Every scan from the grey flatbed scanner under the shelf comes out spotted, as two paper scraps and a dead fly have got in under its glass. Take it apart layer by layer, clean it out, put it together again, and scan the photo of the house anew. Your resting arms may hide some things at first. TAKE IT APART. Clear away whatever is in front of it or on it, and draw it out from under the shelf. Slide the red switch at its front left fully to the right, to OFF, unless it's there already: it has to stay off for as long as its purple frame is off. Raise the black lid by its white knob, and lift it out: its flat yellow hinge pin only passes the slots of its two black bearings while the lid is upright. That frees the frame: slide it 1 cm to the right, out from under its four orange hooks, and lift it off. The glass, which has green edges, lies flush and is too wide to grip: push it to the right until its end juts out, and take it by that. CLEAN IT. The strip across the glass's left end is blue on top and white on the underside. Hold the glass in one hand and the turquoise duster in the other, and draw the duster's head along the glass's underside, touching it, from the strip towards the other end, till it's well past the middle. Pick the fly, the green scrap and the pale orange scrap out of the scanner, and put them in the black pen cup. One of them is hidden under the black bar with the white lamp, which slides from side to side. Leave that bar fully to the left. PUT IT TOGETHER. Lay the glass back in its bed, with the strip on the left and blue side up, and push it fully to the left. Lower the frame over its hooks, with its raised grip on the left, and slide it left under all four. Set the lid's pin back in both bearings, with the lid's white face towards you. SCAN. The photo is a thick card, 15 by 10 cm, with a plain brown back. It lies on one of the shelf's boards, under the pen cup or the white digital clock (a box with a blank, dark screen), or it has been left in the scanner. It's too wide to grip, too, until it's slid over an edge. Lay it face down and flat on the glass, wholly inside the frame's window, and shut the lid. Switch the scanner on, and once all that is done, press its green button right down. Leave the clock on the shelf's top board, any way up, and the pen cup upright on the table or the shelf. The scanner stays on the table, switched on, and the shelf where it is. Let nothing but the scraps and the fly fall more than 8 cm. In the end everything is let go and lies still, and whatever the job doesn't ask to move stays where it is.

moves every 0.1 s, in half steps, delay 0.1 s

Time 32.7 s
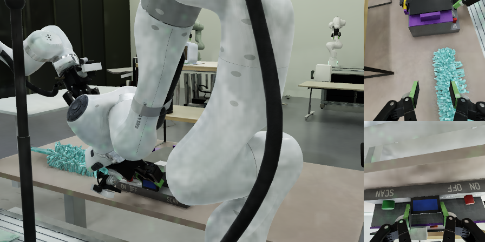C513 R480604516542571556420500560056e516478421 L425574585547581466441500419060e317483523

R494506491500500500514
R499502494498502500508
R501470494
R494440489
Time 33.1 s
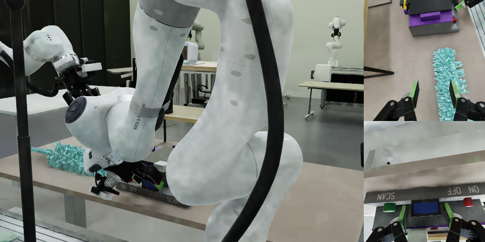C513 R479604515542572555420501560070e517478419 L425574585547581466441500419060e317483523

R474424495496498503500
R462434502489498506500
R450462524482498512500
R444480534480496512500
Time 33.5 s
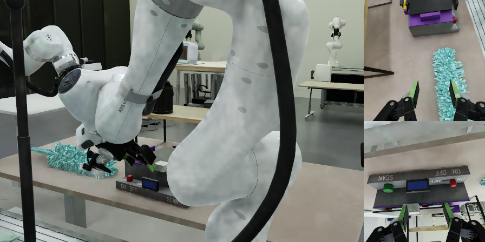C513 R472590516538577552419500559070e520478414 L425574585547581466441500419060e317483523

R446496533482496512500
R464498522487498509500
R473494516491498506500
R472496512491498506500
